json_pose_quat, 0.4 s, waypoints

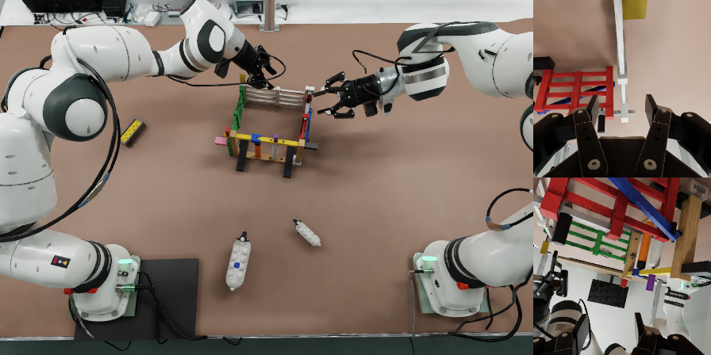R 453 -131 231, -13 95 -28, -95 -19 -23, 52. L 594 6 160, -9 -63 -77, 98 -19 4, 56. Camera -85 30 1055, 34 0 -94, -1 -100 0
{"right": {"position": [0.453, -0.131, 0.231], "rotation": [0.448, -0.661, 0.450, 0.401], "gripper": 0.052}, "left": {"position": [0.594, 0.006, 0.160], "rotation": [0.232, 0.730, 0.592, -0.249], "gripper": 0.056}}

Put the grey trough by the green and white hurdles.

{"right": {"position": [0.336, -0.145, 0.209], "rotation": [0.317, -0.854, 0.268, 0.314]}, "left": {"position": [0.559, 0.151, 0.176], "rotation": [0.210, 0.876, 0.411, -0.137], "gripper": 0.058}}
